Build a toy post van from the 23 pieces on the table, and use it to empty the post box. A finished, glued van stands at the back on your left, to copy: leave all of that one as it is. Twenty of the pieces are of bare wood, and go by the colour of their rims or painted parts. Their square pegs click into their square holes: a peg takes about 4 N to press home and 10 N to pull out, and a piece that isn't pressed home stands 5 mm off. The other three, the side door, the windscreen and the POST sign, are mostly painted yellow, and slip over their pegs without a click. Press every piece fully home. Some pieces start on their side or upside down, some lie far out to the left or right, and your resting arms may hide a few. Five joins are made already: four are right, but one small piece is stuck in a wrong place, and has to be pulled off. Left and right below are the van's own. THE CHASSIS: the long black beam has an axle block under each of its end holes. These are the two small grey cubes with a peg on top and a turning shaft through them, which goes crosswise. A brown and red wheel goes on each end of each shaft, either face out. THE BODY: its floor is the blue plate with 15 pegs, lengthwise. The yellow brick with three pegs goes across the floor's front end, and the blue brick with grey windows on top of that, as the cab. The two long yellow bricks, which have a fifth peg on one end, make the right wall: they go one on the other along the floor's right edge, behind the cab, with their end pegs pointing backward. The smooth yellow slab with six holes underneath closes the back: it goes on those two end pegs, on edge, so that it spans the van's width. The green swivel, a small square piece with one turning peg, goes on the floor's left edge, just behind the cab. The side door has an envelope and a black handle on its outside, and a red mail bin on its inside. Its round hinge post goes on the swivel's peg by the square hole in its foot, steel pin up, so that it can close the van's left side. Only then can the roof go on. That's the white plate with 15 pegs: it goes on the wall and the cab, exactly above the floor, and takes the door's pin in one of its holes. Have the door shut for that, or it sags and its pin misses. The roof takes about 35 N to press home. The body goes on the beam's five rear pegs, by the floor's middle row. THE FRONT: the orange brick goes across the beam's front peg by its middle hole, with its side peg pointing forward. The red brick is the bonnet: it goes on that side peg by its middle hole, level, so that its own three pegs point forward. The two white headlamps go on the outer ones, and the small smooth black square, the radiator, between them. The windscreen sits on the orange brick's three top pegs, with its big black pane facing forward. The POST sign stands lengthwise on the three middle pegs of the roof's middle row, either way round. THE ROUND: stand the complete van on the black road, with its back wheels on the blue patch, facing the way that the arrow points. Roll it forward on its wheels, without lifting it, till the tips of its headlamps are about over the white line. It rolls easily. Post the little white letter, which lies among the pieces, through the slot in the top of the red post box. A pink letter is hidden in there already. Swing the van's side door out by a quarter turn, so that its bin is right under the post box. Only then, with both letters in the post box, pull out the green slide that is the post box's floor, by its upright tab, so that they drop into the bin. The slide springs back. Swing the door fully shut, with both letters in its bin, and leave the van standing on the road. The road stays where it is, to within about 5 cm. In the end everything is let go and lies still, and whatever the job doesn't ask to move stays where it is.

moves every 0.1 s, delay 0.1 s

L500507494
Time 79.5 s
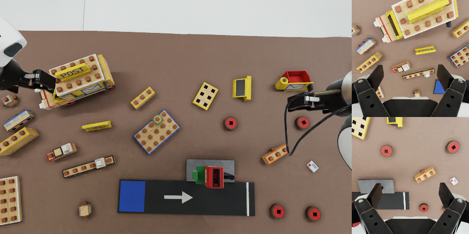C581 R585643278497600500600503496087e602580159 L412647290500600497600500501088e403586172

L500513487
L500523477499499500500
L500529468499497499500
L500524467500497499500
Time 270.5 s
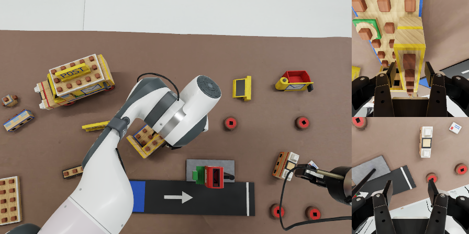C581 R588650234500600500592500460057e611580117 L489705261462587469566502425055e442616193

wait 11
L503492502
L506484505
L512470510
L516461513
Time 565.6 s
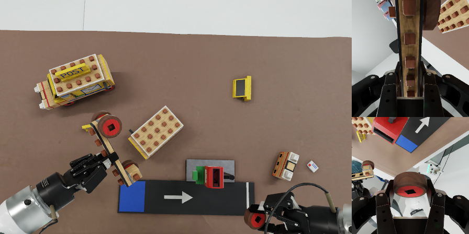C581 R545640214427568494539535415051e581591099 L465645250575532558444577531032e411587102

R465502503499509503490
R462502505499510505490
R456502507499511506490
R466503504499509504490e497510486
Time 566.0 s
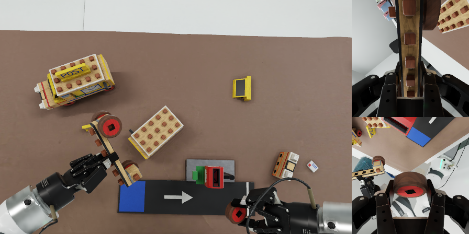C581 R534640217422562500530537412051e580592098 L465645250575532558444577531032e411587102

R466504504499509503490e498509487
R462501505499509505490
R456501507499510506490
R466503504498507504490
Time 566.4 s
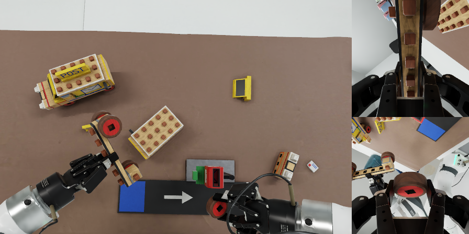C581 R524640219419558505522539411051e580592097 L465645250575532558444577531032e411587102

R466504505498507504490
R463502508497507505490
R456502510497508506490
R464503507497505505490
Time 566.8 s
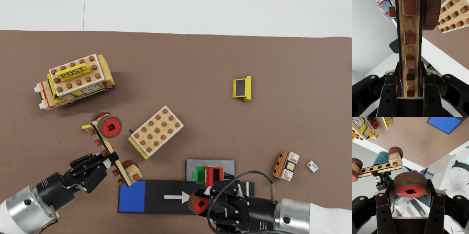C581 R514640222416553510514540410051e579593096 L465645250575532558444577531032e411587102

R462502508497504505490
R458499511497504506490
R451499514496505506490
R460500511496503505490
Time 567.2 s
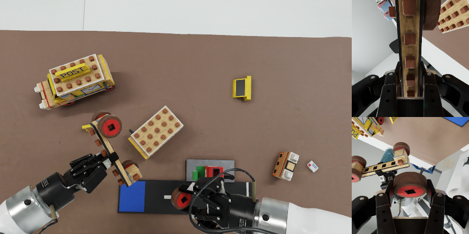C581 R504641224414548515507541409051e578593097 L465645250575532558444577531032e411587102

R459502511496502504490e500487524
R460502513496502504490e499486526
R459503513497502505490
R465503511497501504490
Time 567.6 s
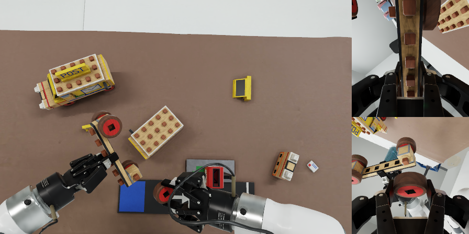C581 R492642227412545517503540408051e578590102 L465645250575532557444577531032e411587102

R471505510498501503490
R476506511
R479507511
R481506510
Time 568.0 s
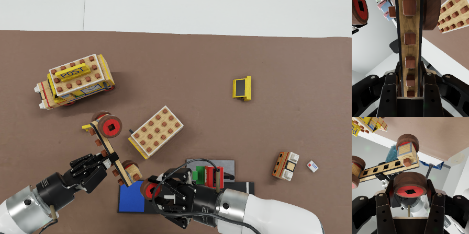C581 R486644229412544517501538407051e577588107 L465645250575532557444577531032e411587102

R484504508
R486504508
R487504507
R487506507
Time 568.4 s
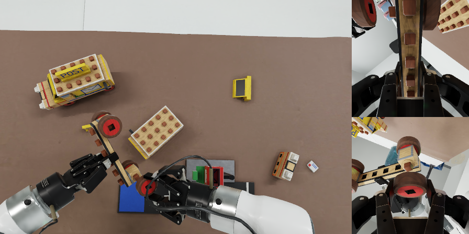C581 R483646230412544517501538407051e577587110 L465645250575532557444577531032e411587102

R487506507
R488504506
R490501505
R491499505
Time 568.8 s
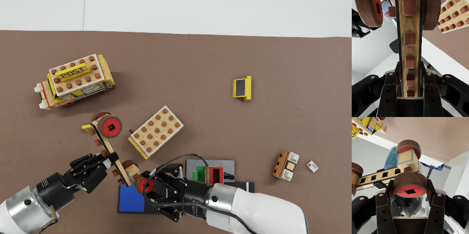C581 R482648231412544517501538407051e576587112 L465645250575532557444577531032e411587102

R492498504
R492499504
R492499503
R493500503
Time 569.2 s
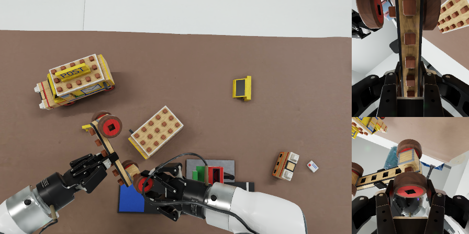C581 R482648231412544517501538407051e576587112 L465645250575532557444577531032e411587102

R496499502
R498499502
hold
hold
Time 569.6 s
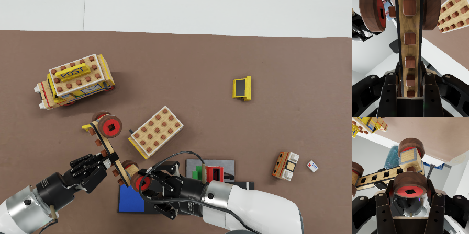C581 R480647232411543517501538408051e575586113 L465645250575532557444577531032e411587102

hold
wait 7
R499501499500500501490
R499502500500500502490
R498503500
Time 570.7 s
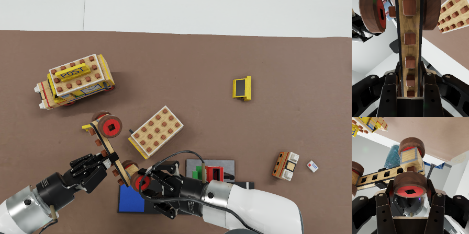C581 R480647232411542517500538408051e575586114 L465645250575532557444577531032e411587102

R499505500
R500505501
R501505501
R501504502
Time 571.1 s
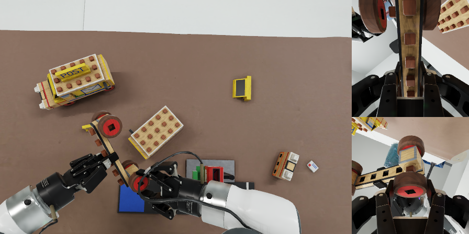C581 R479647232410541517500538408051e575586114 L465645250575532557444577531032e411587102

R502504502
R502504502
R501504502
R501504502
R501503501
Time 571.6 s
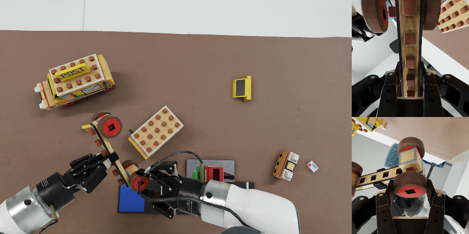C581 R479648232411541517500538408051e575586115 L465645250575532557444577531032e411587102

hold
R500501500
hold
R499501500
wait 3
R499501501
hold
hold
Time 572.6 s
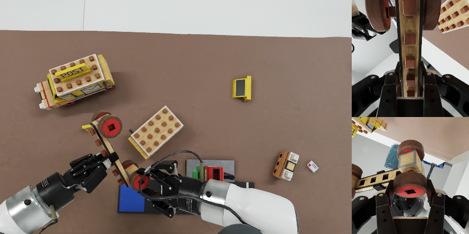C581 R479649233411541517500538407051e575586116 L465645250575532557444577531032e411587102

hold
R499500501
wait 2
R498500501
R498499501
R498500501
R498501501
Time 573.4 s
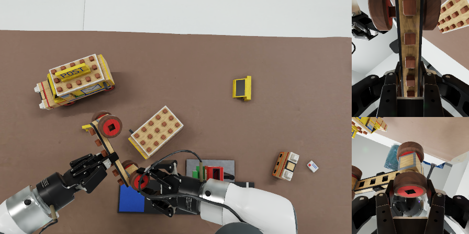C581 R479650233411541517500538407051e575586116 L465645250575532557444577531032e411587102

R498502501
R498503502
R498502502
R499501501
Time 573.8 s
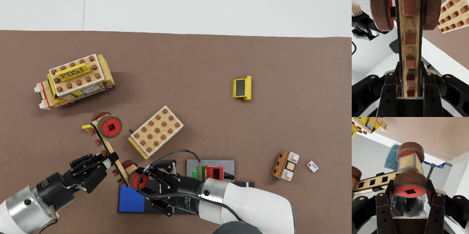C581 R478650233411541517500538408051e575586117 L465645250575532557444577531032e411587102

hold
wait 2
R499501500 L501498500
R499503500 L502497499
R499505500 L503495499500501499490
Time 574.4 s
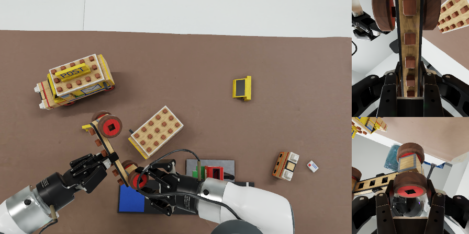C581 R478651233411541517500538407051e575585117 L465645250575532558444577531032e411587102

R499506500 L504494499
R499507500 L506493499
R498508499 L507491498500501498490
R498510499499499499490 L508490498
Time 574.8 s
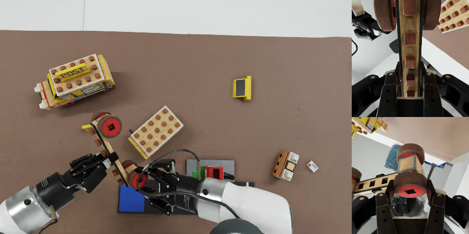C581 R477651233410541517500538408051e575585118 L464645250575532558444577531032e411587102

R498511499 L509488498500501497490
R499511498 L510487497500501496490
R499512498498500498490 L511486497500502496490
R499511497 L512485497499501496490
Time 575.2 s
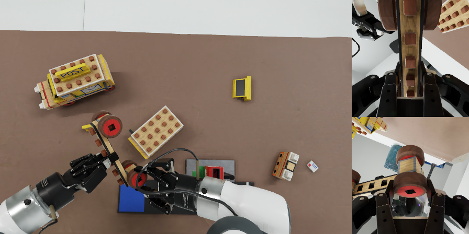C581 R477652234410541517500538408051e575585119 L465645250576531557444577531032e411587102

R500511497 L513483496499502495490
R500511497 L514483496499502495490
R500511497 L514483496499502495490
R500511497 L514483496499502495490
R500511497 L514483496499502495490
R500511497 L514483496499502495490
R500511497 L514483496499502495490
R500511497 L514483496499502495490
R500511497 L514483496499502495490
R500506498499500499490 L514483496499502495490
R501501500500500500490 L514483496499502495490
R501502499500500500526 L514483496499502495490
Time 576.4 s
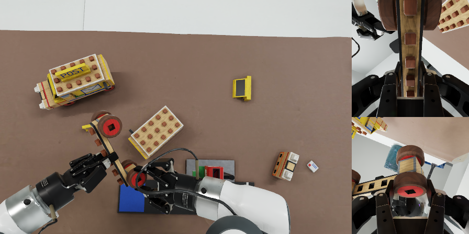C581 R477652234410541517500538408051e575585119 L464645250575531558444577531032e411587102

R501502499500500500526 L514484496499502495490
R501503498499500499526 L513486495499502496490
R501504498499500499520 L510489496499501497490
R501503498499500499508 L501498498
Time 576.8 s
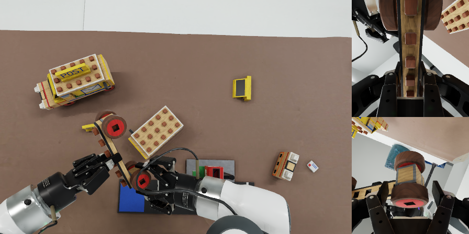C581 R477651234410540517499539408078e575585119 L469640250579528555449579533032e411587102

R501503498 L495504499
R501503498 L493505500
R501503499 L493505500
R501502499 L494504500
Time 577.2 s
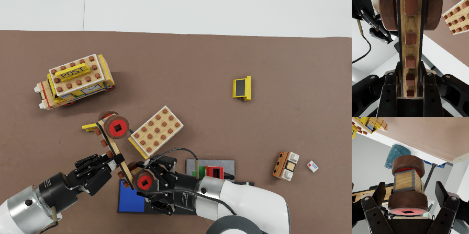C581 R477652234410540517499538408077e575585119 L469640250578529555448580532032e411587102

R501502499 L496503499
R501501499 L497501499
L499499498
L499498498
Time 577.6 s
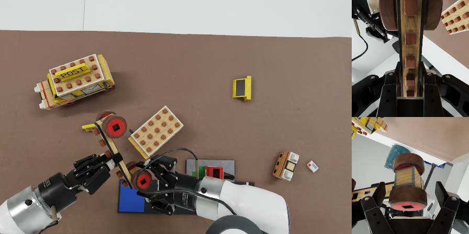C581 R477652234410541517499538408077e575585119 L468641250577530556448579531032e411587102

L500498498
L500498499
hold
hold
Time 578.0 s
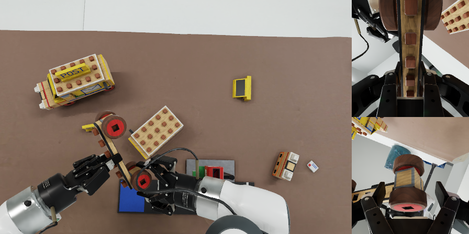C581 R477652234410541517499538407077e575585119 L468641250577529556448579531032e411587102

hold
hold
hold
R509495498 L491504502
R518490496 L482508504
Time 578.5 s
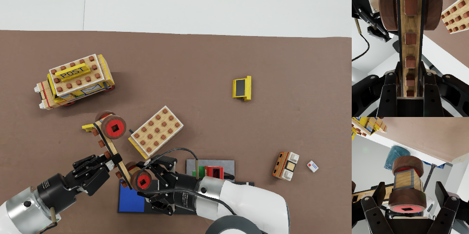C581 R477652234411541517500538407077e575585119 L468641249577529556448579531032e410587101

R531484493 L491500508501501502490
R540480489 L506492511502502504490
R540480487 L517486513502503506490
R543483486501501500460 L528484514502505510490
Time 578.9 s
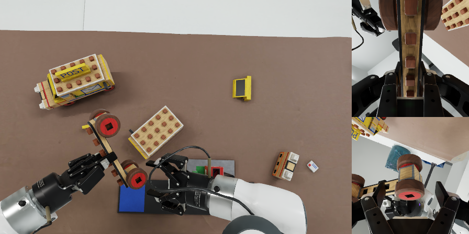C581 R485649234410541516500537407077e577585117 L466640250577528558447579532032e410587101

R545486486501501500460 L535484516502505514490
R549488486500501499460 L541485518502505516490
R538491487500501500460 L533491519500504513490
R538493489500501500474e506509475 L532496521500504513490
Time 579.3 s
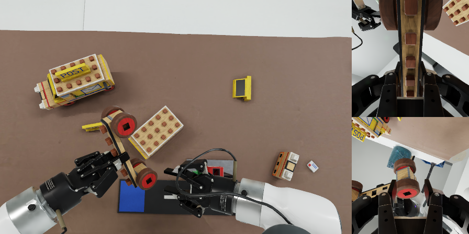C581 R498645233411541517499536407041e579586110 L475633251576534556440570539032e412587102

R540495489499501500485e506508478 L531501523500504514490
R545495490499502500500 L534501524501505515490
R535495491 L528502523500504511490
R536495491499502501500 L529502523500505511490
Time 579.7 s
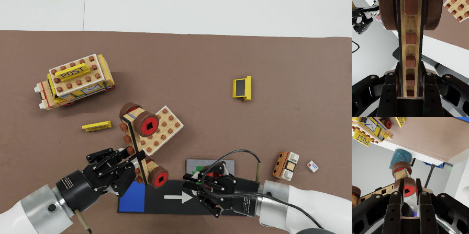C581 R511645233411542519497534406020e581587106 L485630252573542554433558546032e414586105

R538496490498502501500 L529504524500505513490
R545496490498502500500 L532504524500506515490
R536495491 L526503522499504511490
R538495492499502501500 L527503523500505511490
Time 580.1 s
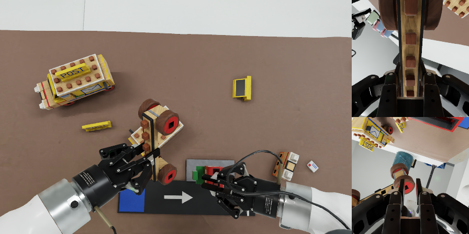C581 R521645233412543519495532405020e582588104 L491629254570549552429549551032e416585109

R540495493498503501500 L527504523500506512490
R547495494498504501500 L530505523501506513490
R537495494499503501500e498506489 L525504522500505510490
R538495494499503501500e499505490 L526504522500505510490
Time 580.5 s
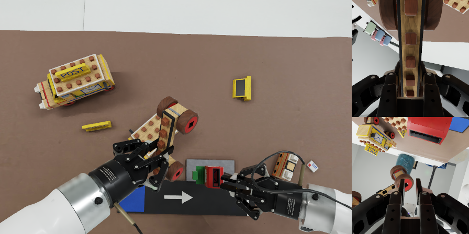C581 R535645233413544521492529404020e583588103 L500629256566556549427536557032e419583114

R539495493498503500500 L526505522500506511490
R545494493498503501500 L529505523500507512490e503491545
R535494494499503501500 L524504522499506508490e501492542
R537494494498503501500 L524504523499507508490
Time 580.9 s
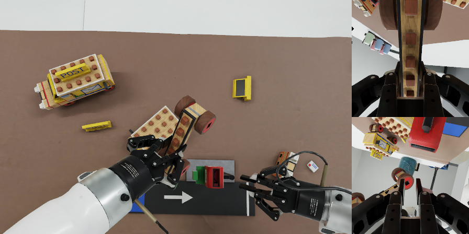C581 R545645233413545521490526404020e584588103 L505630257562563547426526562032e421583119

R539495493498504501500 L524506523500508509490
R544495493497504501500 L527507523500508511490
R535494494499503502500 L523505521499506508490
R535496495498503502500 L523506520499507507490
